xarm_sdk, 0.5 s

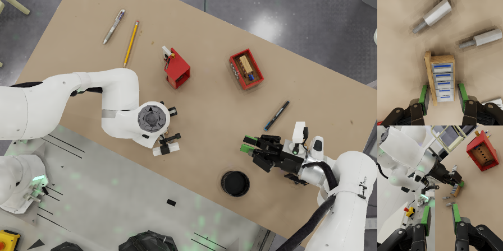R 413 -256 186, -7 98 -17, 76 -6 -65, 31. L 388 40 15, 12 12 -98, -70 71 0, 45. Camera 275 -137 1181, 11 6 -99, 43 -90 0
right.set_servo_cartesian([412.9, -256.3, 185.7, -104.5, -47.6, 14.9])
right.set_gripper_position(325)
left.set_servo_cartesian([388.4, 39.7, 14.7, 180.0, 10.1, -135.3])
left.set_gripper_position(463)

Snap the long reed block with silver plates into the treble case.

right.set_servo_cartesian([412.8, -256.3, 185.5, -104.5, -47.6, 14.9])
right.set_gripper_position(335)
left.set_servo_cartesian([387.8, 40.2, 17.8, 180.0, 10.3, -135.2])
left.set_gripper_position(1)
